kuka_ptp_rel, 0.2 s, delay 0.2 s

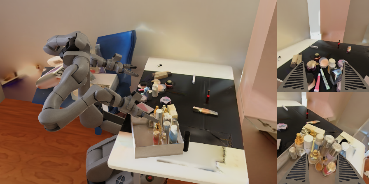R joints -144 -45 62 -163 72 -60 -13, 386 -305 196, 77 11 -63, 33 -91 24, 93. L joints 162 31 -18 -166 -33 16 26, 367 250 200, 94 -2 -35, -1 -100 1, 119. Camera 123 -1543 1248, 12 82 -56, 99 -14 0

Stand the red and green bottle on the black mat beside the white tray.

R: PTP_REL {A1 -4.60, A2 7.32, A3 -2.67, A4 6.04, A5 -8.71, A6 13.68, A7 12.75}
R: GRIP(59.2)
